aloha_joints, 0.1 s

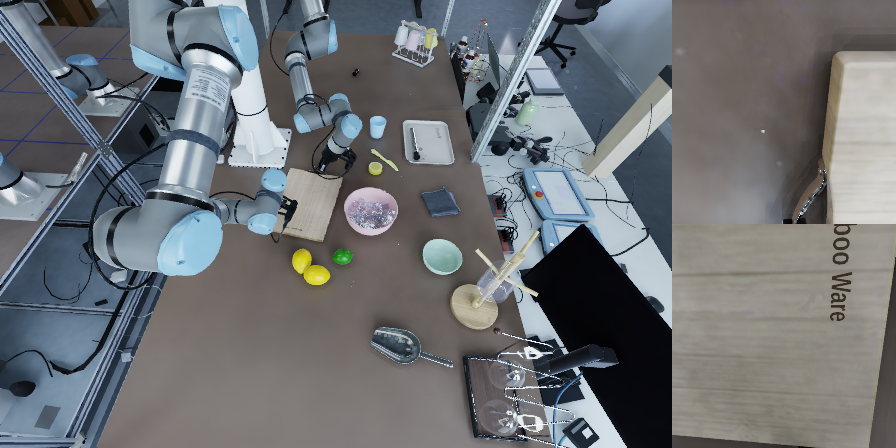R joints 11 -113 112 -35 117 97, 93 -430 25, -32 19 -93, -22 -97 -12, 0. L joints -20 -166 -46 -88 -129 -58, 277 -153 19, -46 9 -88, -19 -98 0, 6. Camera 421 -1127 1002, -4 57 -82, 100 7 0
[-0.357, -2.896, -0.802, -1.540, -2.245, -1.013, 0.07, 0.187, -1.970, 1.961, -0.619, 2.038, 1.690, 0.00]

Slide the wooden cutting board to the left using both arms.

[-0.362, -2.901, -0.798, -1.531, -2.245, -0.996, 0.00, 0.187, -1.962, 1.962, -0.622, 2.035, 1.702, 0.00]
